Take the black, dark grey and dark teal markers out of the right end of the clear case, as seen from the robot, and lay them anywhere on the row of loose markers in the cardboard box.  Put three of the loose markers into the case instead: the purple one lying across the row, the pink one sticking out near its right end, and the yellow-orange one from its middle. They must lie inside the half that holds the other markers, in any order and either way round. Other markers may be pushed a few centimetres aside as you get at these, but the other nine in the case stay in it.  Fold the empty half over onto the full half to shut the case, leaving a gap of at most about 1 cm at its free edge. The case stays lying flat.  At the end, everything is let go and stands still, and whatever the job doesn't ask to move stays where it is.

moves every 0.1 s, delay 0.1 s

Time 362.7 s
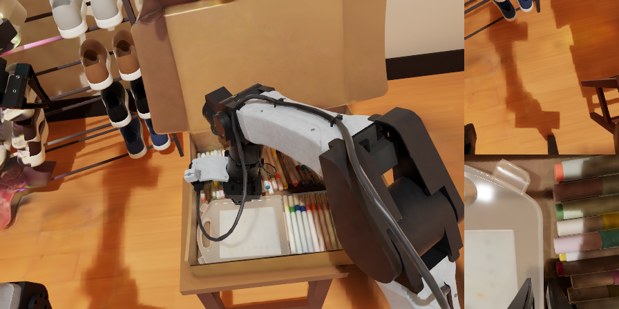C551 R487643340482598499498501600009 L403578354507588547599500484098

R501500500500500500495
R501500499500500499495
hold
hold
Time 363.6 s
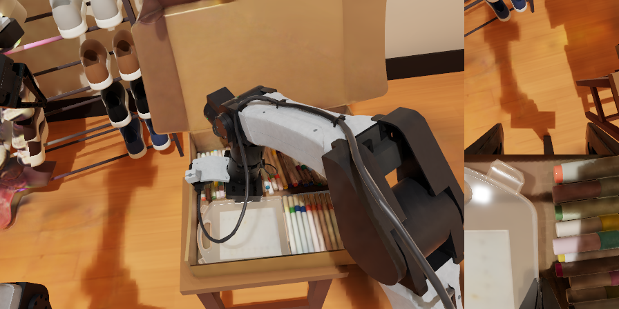C551 R487642340476597500496499600002 L411580354514589544598494481050

R499469499497501533500 L569521480485500474460
R500465499498501535500 L571519481485498472470
R503464499498500537500 L572517481484497469485
R504464499498500537500 L572515480484497465500
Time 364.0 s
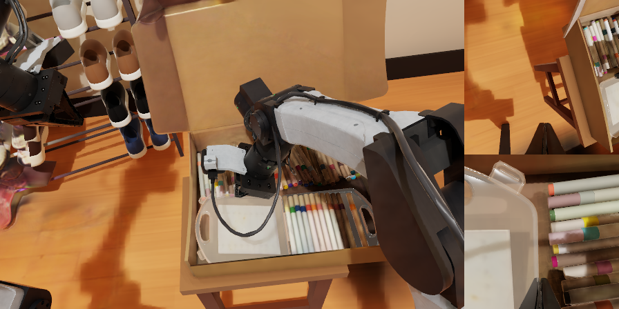C551 R487637341451587499497499600002 L430588348533590530594472480000

R506465498498500537500 L568517476484497465500
R508466498498500537500 L565517474485498465500
R510468498498499537500 L560518471488499467500
R512470498498499536500 L556518469489499468500
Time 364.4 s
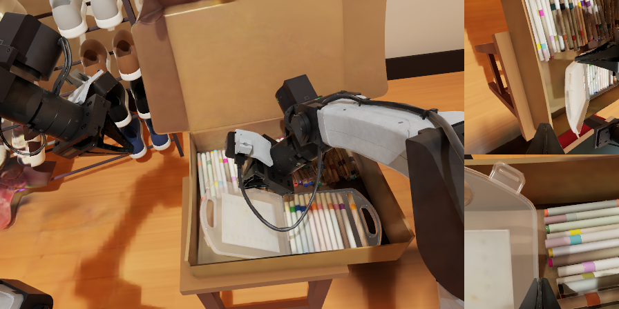C551 R490630341424565499498500600002 L449598339558581514582444488000

R513474498499499533500 L550519467490499468500
R514477498499499530500 L546519466490499468500
R512482498499499524500 L540514471491499469500
R510485498499499519500 L536508476493499471500
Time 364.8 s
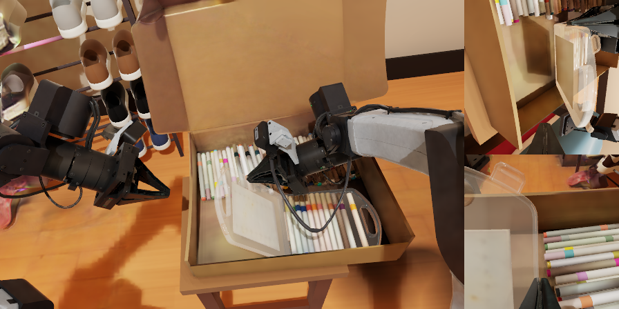C551 R495624341407537498498500600002 L463613323578563503563422499000

R506488498499499513500 L527494490497499478500
R504491498498499509500 L519485500500499484500
R503493498497500506500 L512480506502499489500
R503493498497500505500 L507486504502500492500
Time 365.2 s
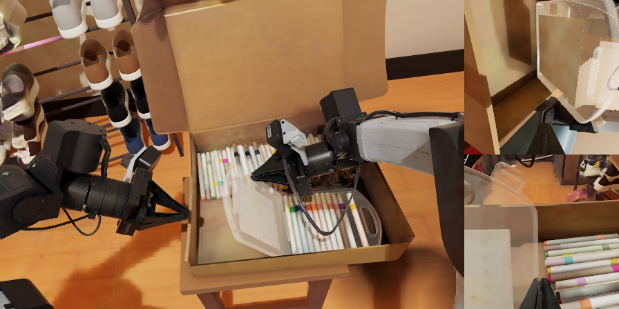C551 R496623341405531498498499600002 L469614320586551502550414503000

R503493499497500505500 L504491501501501495500
R503493499497500505500 L503494500501501496500
R502494499498500504500 L501496499
R502495499498500503500
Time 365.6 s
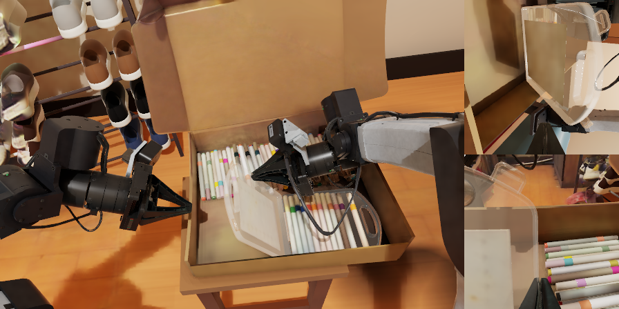C551 R496622341404528498498500600002 L470612320588547503547412502000

R501497498
R500497498
R500498499 L499502500
L499502501
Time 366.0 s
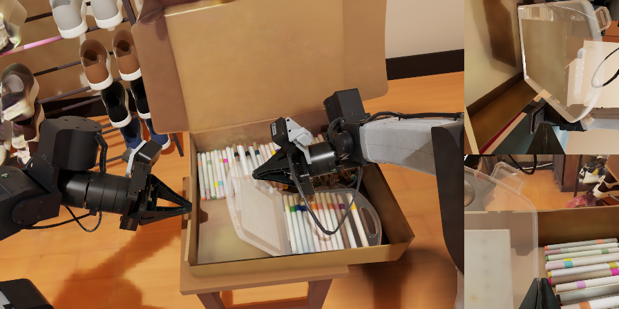C551 R497622341404526498498500600002 L470611320589546502546411501000

hold
hold
hold
hold
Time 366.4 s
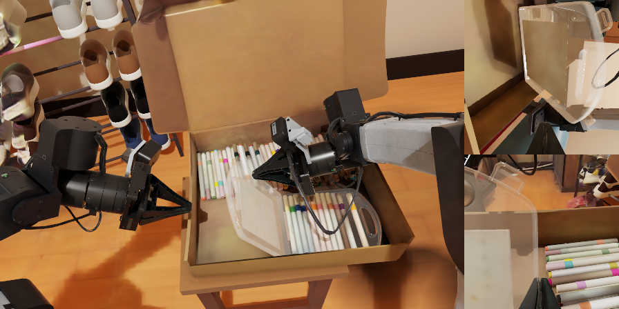C551 R497622341403526498498501600002 L470611320589546502546411501000

L511505501500500501500
L523509502500500502500
L536513505500499503500
L544513507501498504500
L544507513503496502500
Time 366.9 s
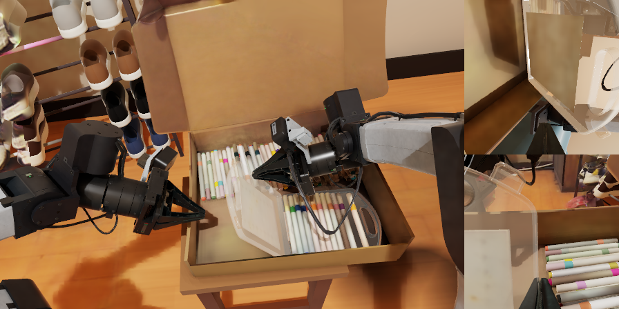C551 R497622341403526498498501600002 L478619318586551497551414503000

L544499517505495500500
R500499500500500500514 L532490518506495498500
R500499500500500500511 L520487516505495497500
R499499501502499500506 L510486512504495497500
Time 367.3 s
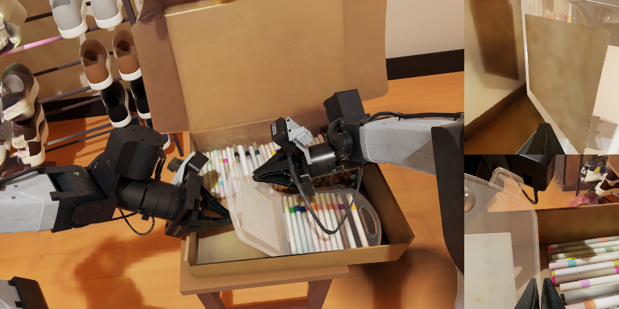C551 R497622340404526497498505600009 L487622319585553498553415503000

R499499503505499500500 L508488509504497498500
R499499504506500500500 L507489507503497498500
R499498505506500500500 L507489507503498498500
R511492505502504498500 L506490506503498498500
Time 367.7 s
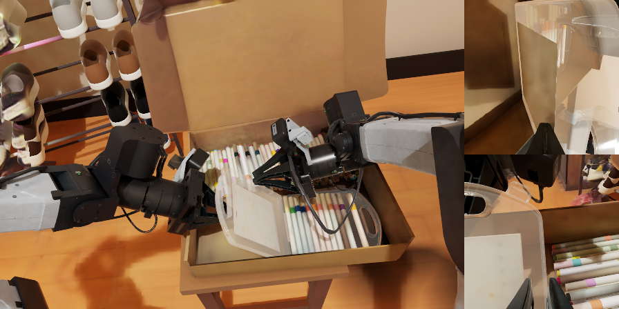C551 R497622340403526497498506600013 L488620321585552501552415503000

R523487504496508497500 L504493504
R534478502489514495540 L502498501
R539474499484518494540
R530477494477523492540
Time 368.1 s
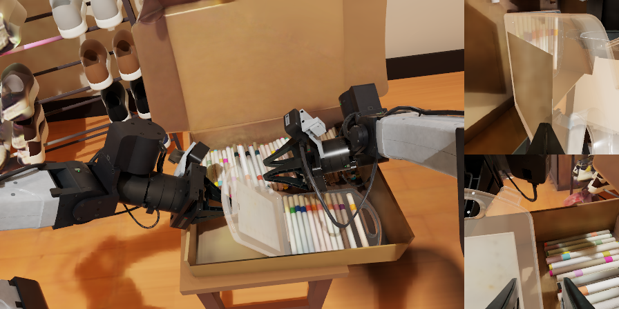C551 R503616341404527504506509599041 L489618322586551503551414502000

R522485489470526491540
R517492488465529490536
R517492493464532490517
R515494495463534490500
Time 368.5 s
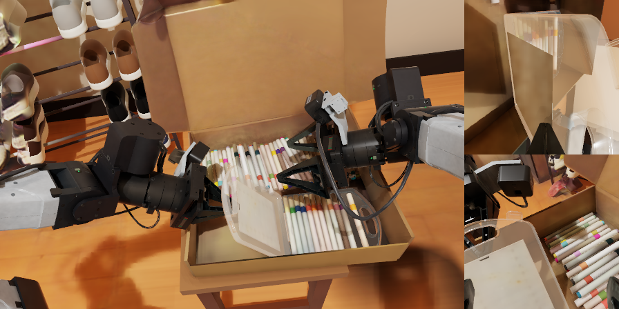C551 R511606338409537520533531589097 L489618322586551503551414502000

R515498493462535490500
R512500491461535490500 L505497500
R509500488461535490500 L510494500
R505495486463536489500 L523487501500500490500
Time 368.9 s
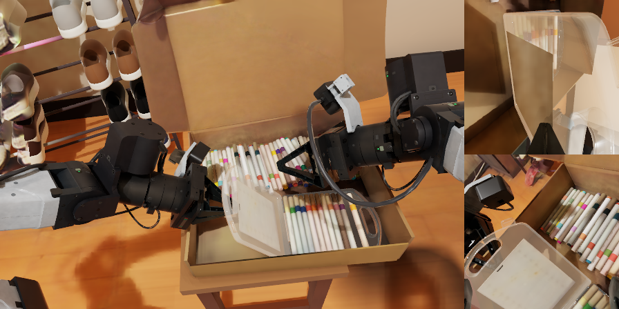C551 R513602335419551530556551565097 L490618322586551503551414502000

R503490484465536489500 L532482501500500480500
R501491483467536488500 L537483502500499474500
R501494483467537488500 L538484501500500472500
R505501489475529490500 L538485500500500479500
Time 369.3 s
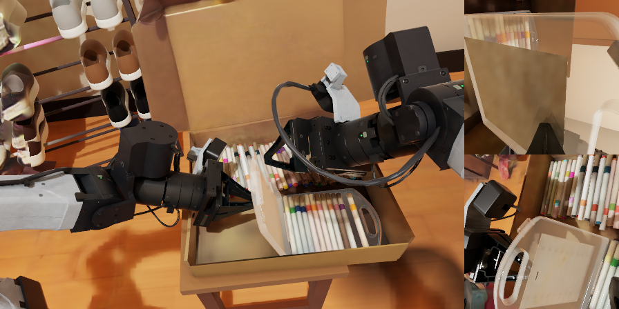C551 R510596328435569531576561523097 L501616323594535503535406502000

R509506495484521492500 L537482501501500485500
R512509501491514494500 L532482502501499490500
R510507503496509495500 L530483506502498492500
R507504505499506496500 L521490506501498495500
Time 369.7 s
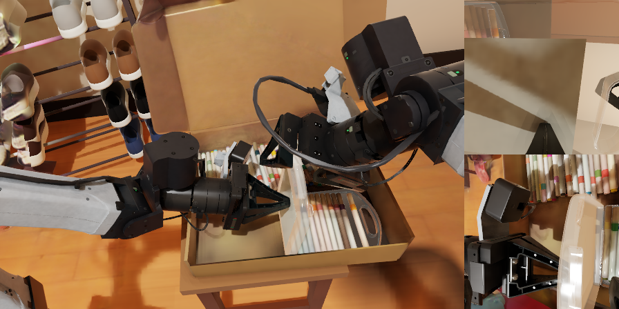C551 R511597325442576529580559503097 L512612321597524501524403501000

R506503506501504496500 L514498505
R504501506501503497500 L507500504
R503500505 L504499503
R511506504500499498500 L502499503
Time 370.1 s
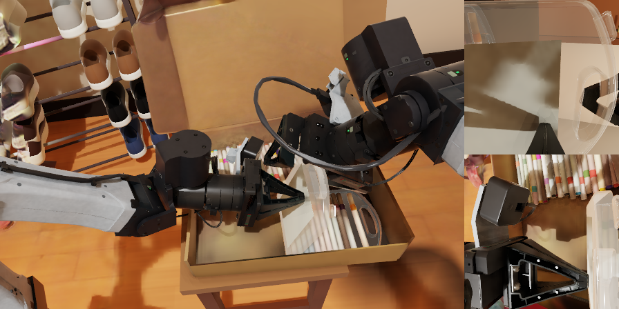C551 R512598326446578531582557500097 L516612322597523502522403502000

R520512503498497498500 L501500503
R531522501495495496500 L485497502
R536529498493493495500 L469493502
R534536493492491494500 L447488501
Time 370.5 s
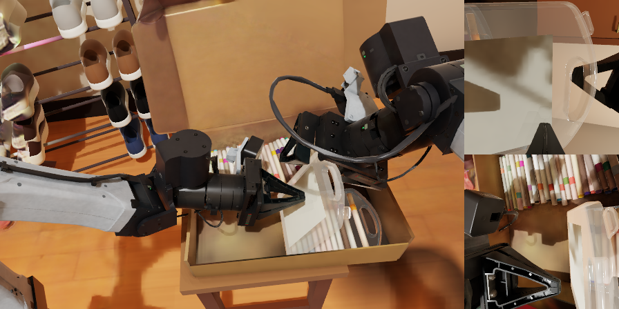C551 R522602329450581530585553497097 L514612322597522502522402502000

R531540491492490493500 L430483504
R526543489492489492500 L429484509503500511540
R522545488491490490500 L433491511505501523540
R518544489492491487500 L432496515506502535540
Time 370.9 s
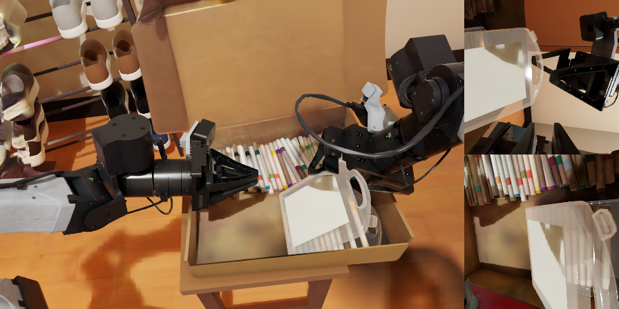C551 R531611329455586523589546498097 L495602328597521509521402499026

R514542490492493484500 L427499520505502542540
R510539491493495479500 L419505520503502547540
R507538493495496476500 L411509518501502550532
R505534494497497475500 L414510513500502548516
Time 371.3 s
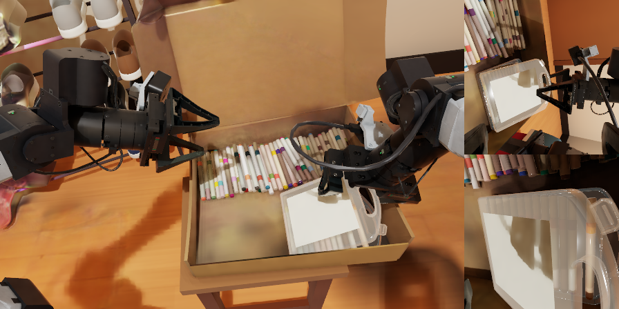C551 R535623327473595515596527501097 L475590342585549520552415489091

R506531496498499475500 L419512508499502545507
R508527497498501477500 L442520492495504533500
R508525497498502478500 L464525481493505522500
R510522496499502477500 L480524478492505514500
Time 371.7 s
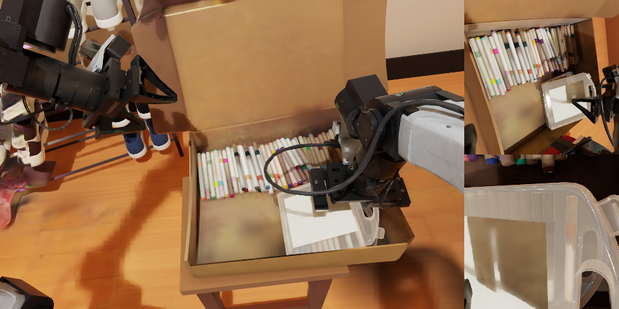C551 R536629327493599514600507503097 L459587349566571525575435487097

R511520495499502476500 L487517485494503508500
R510515495499501483500 L491512489495502506500
R510515494498501487500 L493510491496502504500
R511516493496501490500 L494508493496501503500
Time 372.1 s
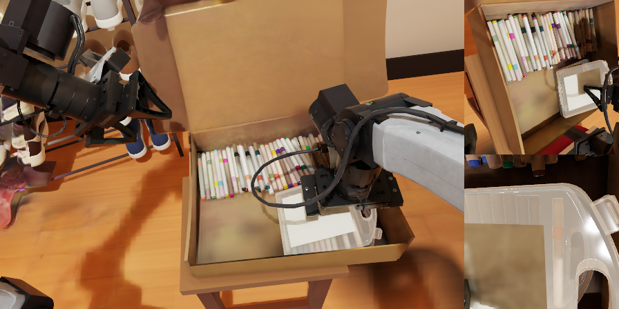C551 R536631327507598517600493503098 L456591345561576521579440487097

R512517493496501490500 L496506496497500502500
R511517493496501490500 L498504498
R511517493496501490500 L499503499
R512517493496501490500
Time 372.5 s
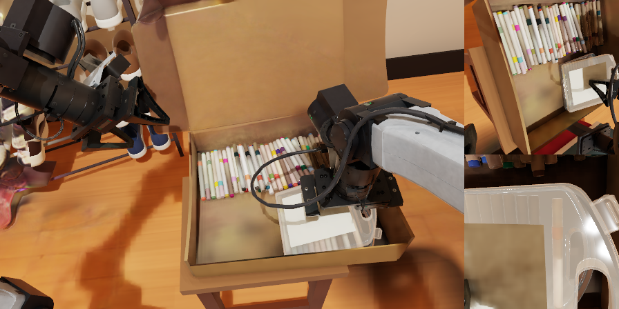C551 R536631327507598517600492503098 L455592344560578518580441488097

R512517493496501491500
R511517493496501491500
R512517493496501491500
R512517493496501491500
R512517493496501491500
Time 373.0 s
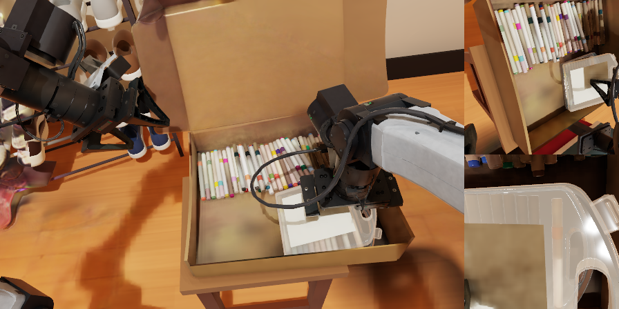C551 R536631327507598517600492503098 L455592344559578518580442488097

R511517493496501491500
R500500500500500500500 L500500500
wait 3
L500498501
R501500500499499503500 L500498501
R502498499499498506500
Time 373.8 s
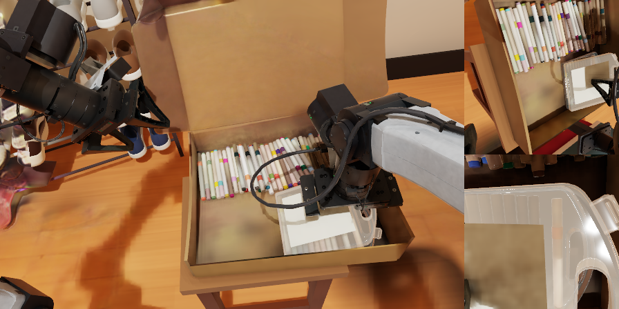C551 R536631327507598517600492503098 L455593344559579517581442489097

R502501499499498507500
R502503499499498507500
R500506498500498505500
R500508497499497504500
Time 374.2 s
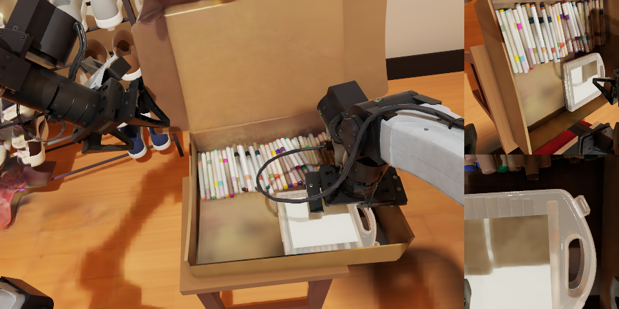C551 R537631328503599516600496502098 L455593344559578518580442489097

R501509495499497502500
R503508496499498500500
R503506495
R503505495499498498500
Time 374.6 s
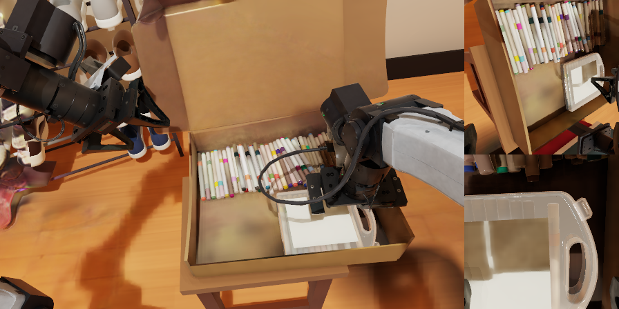C551 R537632328502599517600497503098 L455593344560578518580442489097

R503504495
R503505495
R503505495
R502505495
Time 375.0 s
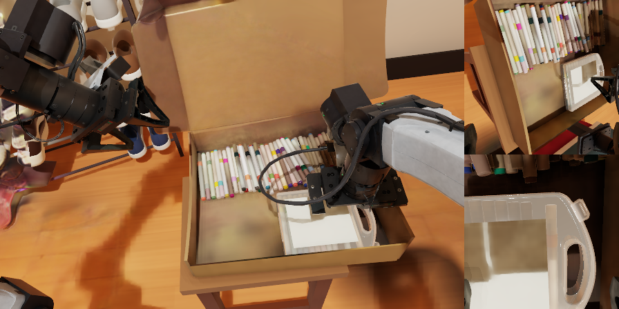C551 R538632328503598517600496503098 L455593344560578518580442489097

R501503495
R501502496
R501501497
R501500497
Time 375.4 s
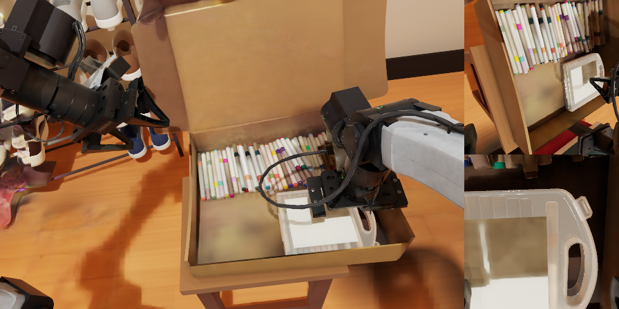C551 R538633328503599516600496505098 L455593344560578518580442489097

R501499498
R501499498
R501499498
R501499498
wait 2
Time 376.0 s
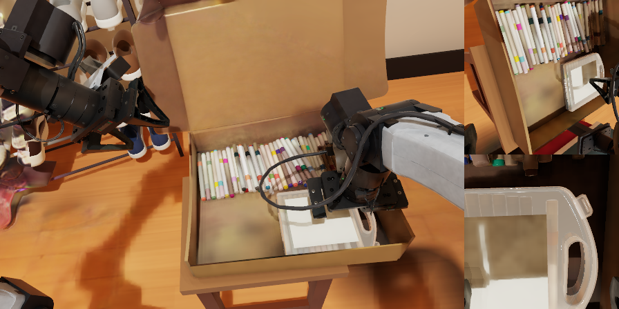C551 R538633327503599516600496505098 L455593344560578518580442489097

hold
R500485496
R499469494
R498447492
R496429494
R496431492
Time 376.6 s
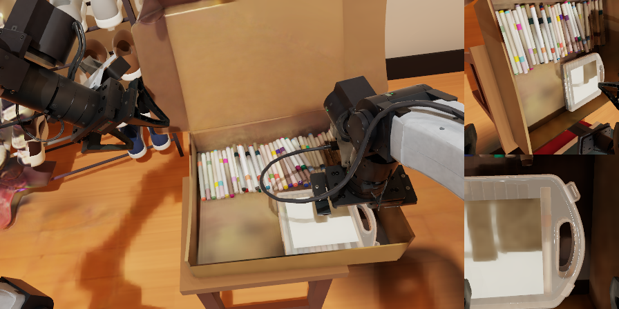C551 R539621326504598517600495504098 L455593344560578518580442489097

R496442487
R497468485496500500500
R498487488495500500500
R498498493496500500500
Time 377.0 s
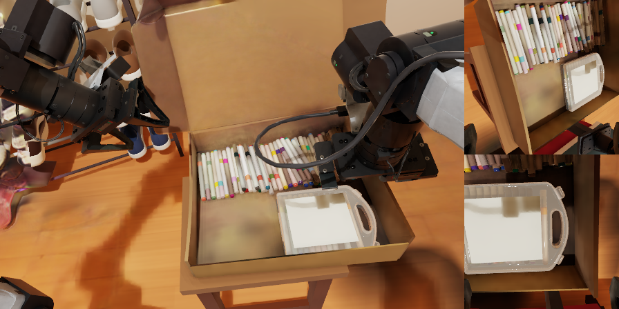C551 R538607324504598518600496504098 L455593344560578518580442489097

R497498499
R496497503
R495497505
R495497505
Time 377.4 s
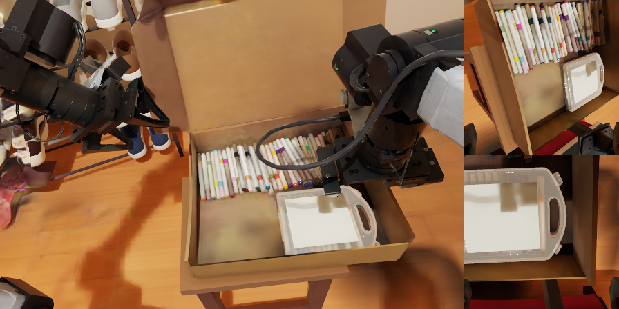C551 R539606322504599515600495504098 L455593344560578518580442489097

R495499505
R497501503
R498502503
R498502502
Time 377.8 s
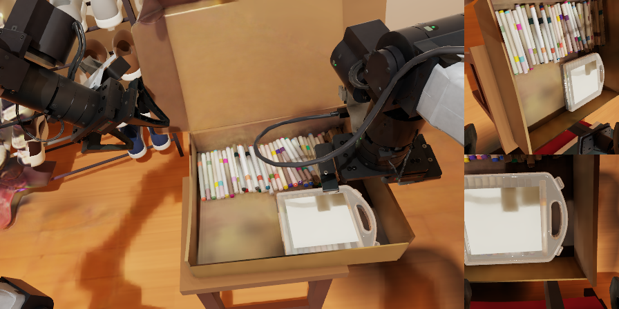C551 R538606322504599516600495504098 L455593344560578518580442489097

R498501502
R498500501
hold
hold
